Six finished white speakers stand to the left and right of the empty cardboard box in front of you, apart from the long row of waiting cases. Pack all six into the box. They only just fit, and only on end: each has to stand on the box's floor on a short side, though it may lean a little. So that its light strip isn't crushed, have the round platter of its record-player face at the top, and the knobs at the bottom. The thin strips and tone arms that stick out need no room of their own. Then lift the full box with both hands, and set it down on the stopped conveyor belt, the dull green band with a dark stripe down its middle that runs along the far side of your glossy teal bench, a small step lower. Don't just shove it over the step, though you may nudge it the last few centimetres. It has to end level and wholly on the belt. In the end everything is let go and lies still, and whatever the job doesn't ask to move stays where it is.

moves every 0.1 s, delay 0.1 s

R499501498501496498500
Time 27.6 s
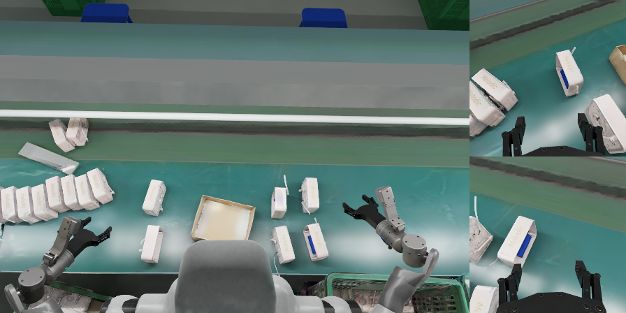C564 R610764334470559575593502535072e592740216 L394761314533556576592501460072e417736199

R497501495502492495500
R496504488504483490500
R494505484506475485500e528471486
R493508479507471484500e532466486
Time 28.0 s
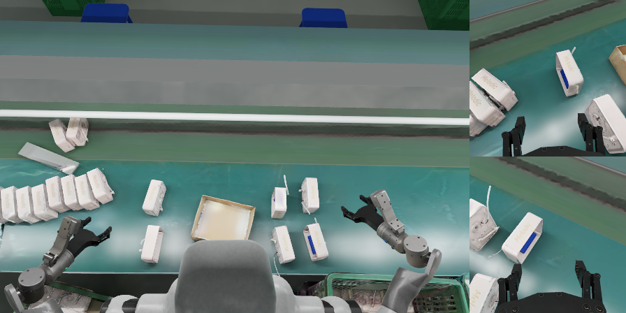C564 R607763332463558572585489552072e595737214 L394761314533556576592501460072e417736199

R488510475507468484500
R481510472509471495500
R474507471510473504500e512485498
R468508468509481517500e507489496
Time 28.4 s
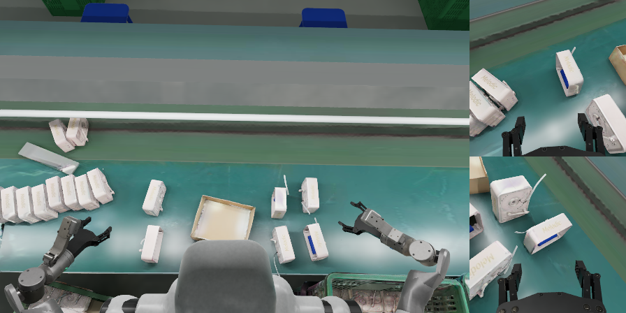C564 R598765321438552558549468581072e602729211 L394761314533556576592501460072e417736199

R463510464506486526500
R469523458501505526500
R477530457496522522500e458496447
R488533456490531514500e453478435
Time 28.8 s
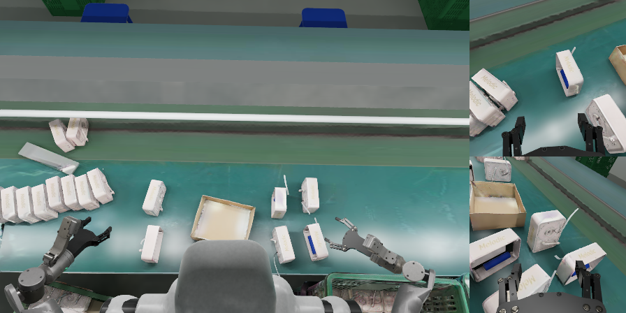C564 R587770309425527561556478579072e597728205 L394761314533556576592501460072e417736199

R496533459486533506500
R500529464486533502500
R502526467486532501500
R502520474489526501500
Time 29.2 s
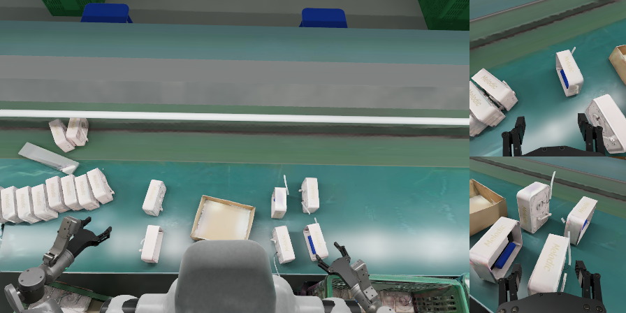C564 R586785293463536585591496541072e573720183 L394761314533556576592501460072e417736199

R500516479492521501500
R500510487495514500500e486481489
R499506491496508501500e502481492
R497503494498502501500
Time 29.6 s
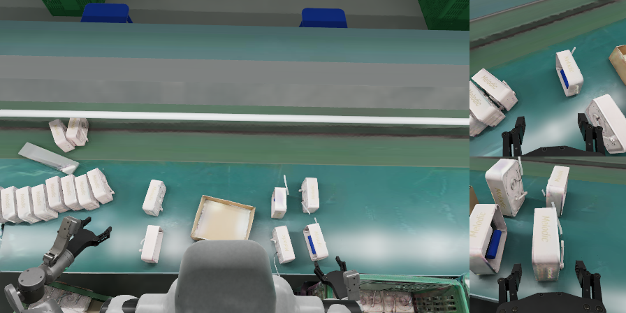C564 R586789287481543588598499521072e561714177 L394761314533556576592501460072e417736199

R498501498
hold
hold
hold
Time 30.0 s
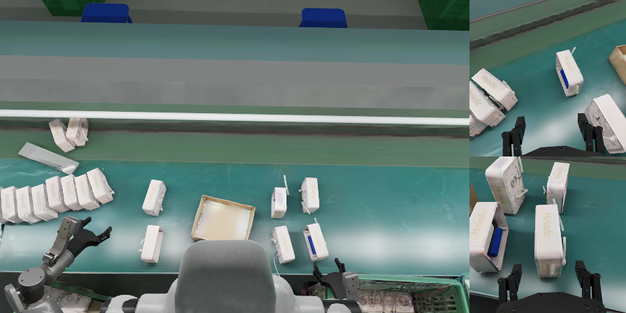C564 R586790287482544588598500520072e562713177 L394761314533556576592501460072e417736199

R500505506
R499510512
R496514519
R496516522e519514510
R496513520e520510509
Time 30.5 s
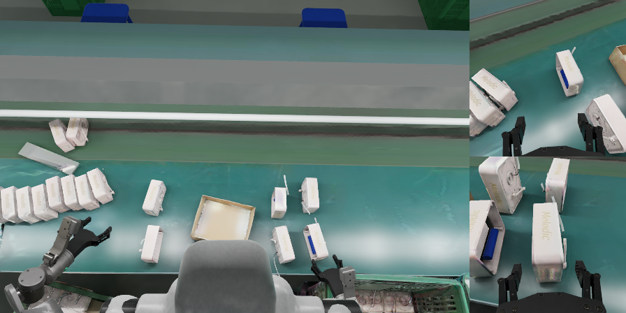C564 R586795293483544588598500519072e564717179 L394761314533556576592501460072e417736199

R495510514
R497505507500500500460
R499501503500500500460
R500500501500500500460
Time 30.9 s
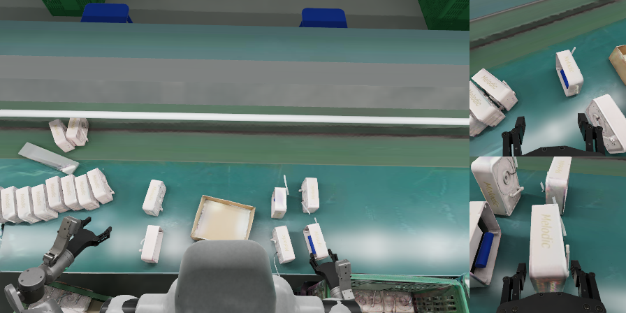C564 R584798296482544588598500519042e568719181 L394761314533556576592501460072e417736199

R500499501500500500460
R500499501500500500460
R500499501500500500460
hold
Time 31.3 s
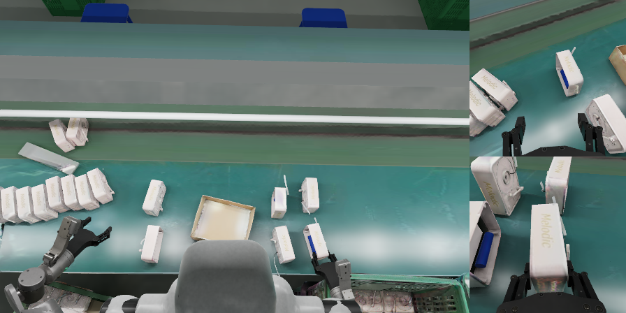C564 R584798296482544588598500520042e569718180 L394761314533556576592501460072e416735199

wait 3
R499490501 L506498501500503498500
R498480501500498501490 L512496502500506497500
R490464503501490506490 L527492505499513493500e473483500
R483454506502482511490 L540489507498519489500e462478505
R477451510502475514490 L551489507497524488500
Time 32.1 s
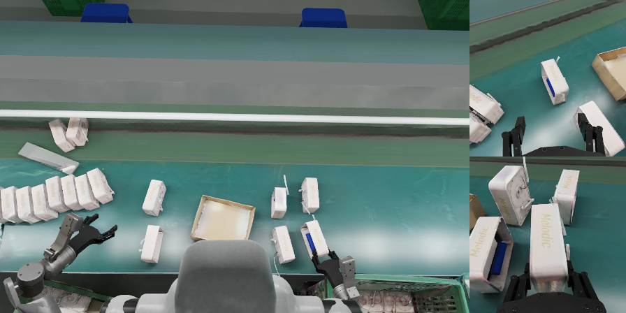C564 R580784298467540586594510532042e576716181 L404757316551552568583491445072e408732202

R473454511502472517490 L560486510497527485500
R465457513503471518490 L564483513497527484500e453483537
R458460514504471519490 L564483515497526485500e453479543
R446466515504474518490 L562488510496524486500
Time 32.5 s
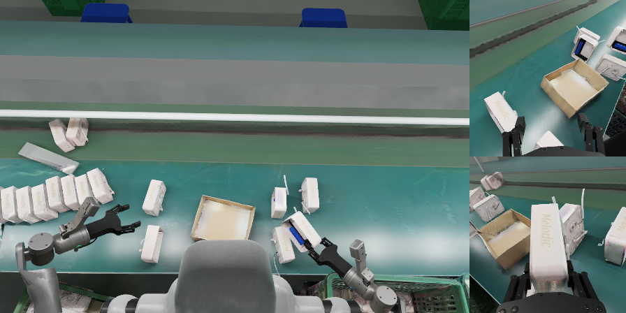C564 R565766302426521564568530567042e593717191 L430750320583539541552472419072e392727215

R438471515503477517490 L560487508497521486500
R432474513502480518490 L552488505498516487500e480491537
R431476513502481517490e514527546 L544489502498513488500e484489531
R433477512502482516490e508528549 L536495498498510491500
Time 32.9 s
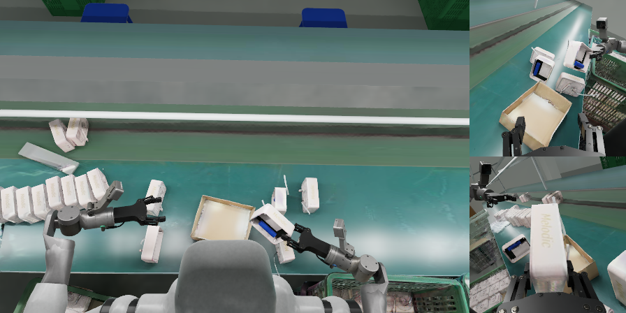C564 R539755308409499540536541584042e601727207 L451744321596522517525461411072e384724230

R436477511501483515490 L532495499499508491500
R446478510500486514490 L537492498499508489500e499505522
R456480510501488512490 L543490497499509487500e502508525
R472487507501492507490e496513529 L541493496498509489500
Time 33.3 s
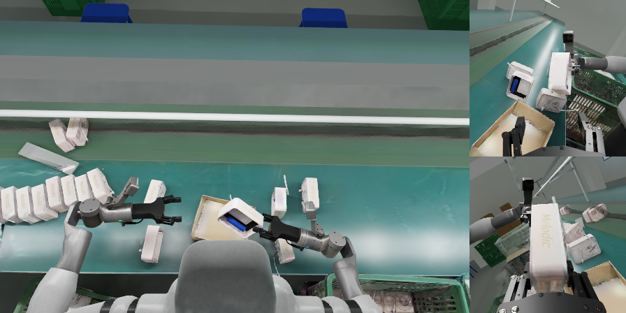C564 R517748312404481521510545589042e600737222 L466741320600507505508457410072e384726238

R482491505501495505490e502504521 L538492498498508489500
R492497502 L527493498499505492500
R497500501 L517496499500503495500e501502512
L507499500e496496508
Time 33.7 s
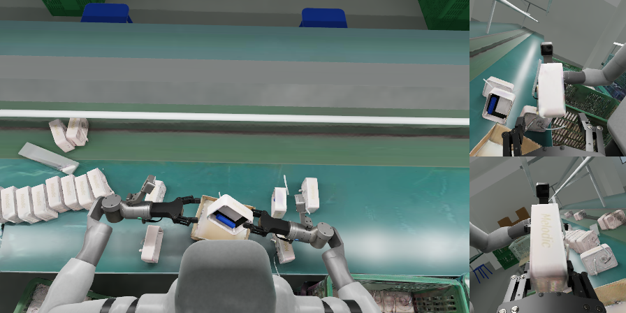C564 R513745313404477516504545589042e600740229 L477739319600496498496455411072e387732244

Re505496501 L502501500
Re505496501
hold
hold
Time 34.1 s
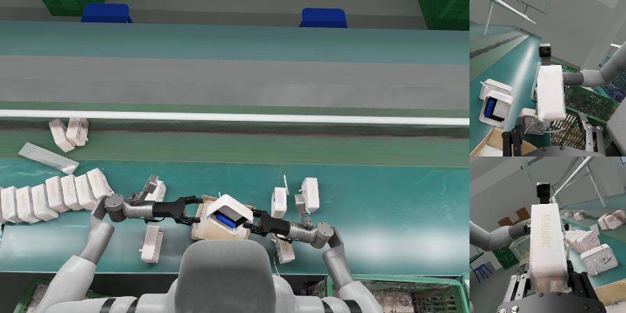C564 R513745313404476516504544589042e601739230 L478739319600495497495455411072e387731246

hold
L510499500
L521498499501500500500
L524498498
Re508494503 L522498498
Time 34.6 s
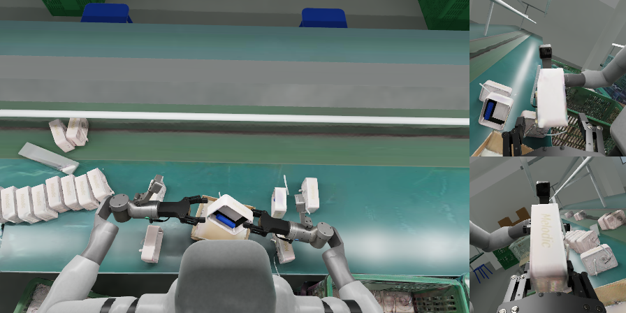C564 R513746313404476516504544589042e601739230 L484739319600495497496456410072e388732247

Re508494503 L513499499501501499460e500500506
L504499499501501499460e497496504
L499501501500500501460
L500500500499500500460
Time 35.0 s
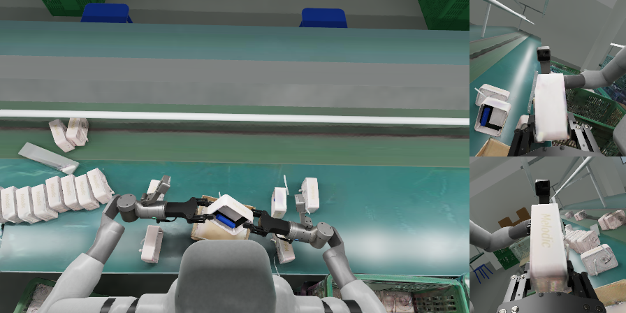C564 R513745313404476516504545589042e603738231 L488738318600495497495456410043e388733248

L500500500500500500460
L500500500500500500460
R500500500500501499514
R500500500500501499512
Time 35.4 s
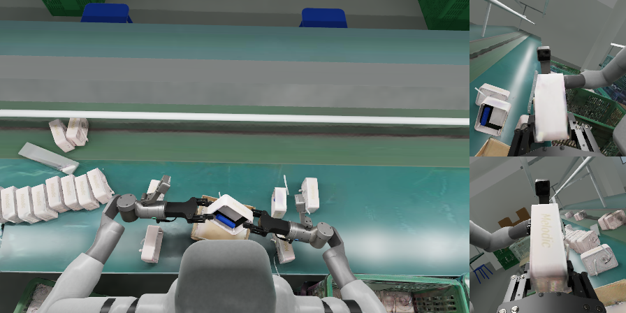C564 R513745313404477517505544589043e603738231 L488738318600495497495456410043e388733248

R500500499500500500510
R500501498
hold
hold
